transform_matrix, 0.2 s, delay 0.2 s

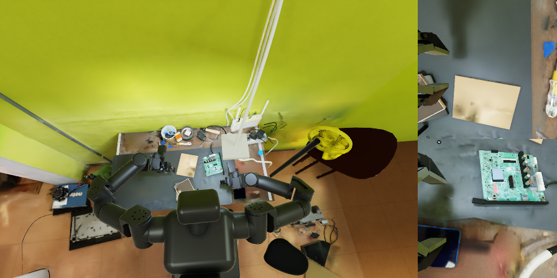R 266 -187 55, 18 10 -98, 12 -99 -8, 87. L 348 207 76, -2 -22 -97, -5 -97 22, 49. Camera 13 -34 1352, 40 -2 -92, -5 -100 1
right matrix: 0.976 0.125 0.177 0.266 0.107 -0.989 0.103 -0.187 0.188 -0.082 -0.979 0.055; gripper: 0.087
left matrix: 0.999 -0.051 -0.017 0.348 -0.053 -0.973 -0.223 0.207 -0.005 0.223 -0.975 0.076; gripper: 0.049

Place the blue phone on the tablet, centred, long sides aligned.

right matrix: 0.975 0.093 0.201 0.252 0.079 -0.994 0.079 -0.208 0.207 -0.062 -0.976 0.053; gripper: 0.093
left matrix: 0.995 -0.100 -0.022 0.362 -0.102 -0.973 -0.208 0.213 -0.001 0.209 -0.978 0.076
